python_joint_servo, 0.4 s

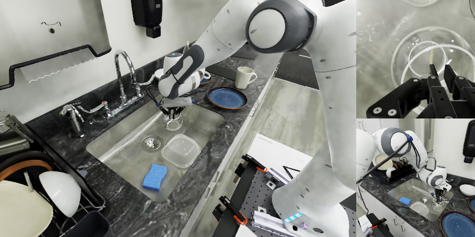R joints -6 39 -5 -107 4 147 30, 624 -116 -75, 1 0 -100, 71 71 1, 17. Camera 203 456 543, 42 -63 -66, -81 -59 5
arm.servo_j([-0.108, 0.677, -0.079, -1.872, 0.072, 2.558, 0.527])
arm.gripper.move(0.017)

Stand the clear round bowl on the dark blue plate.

arm.servo_j([-0.102, 0.624, -0.084, -1.891, 0.067, 2.519, 0.532])
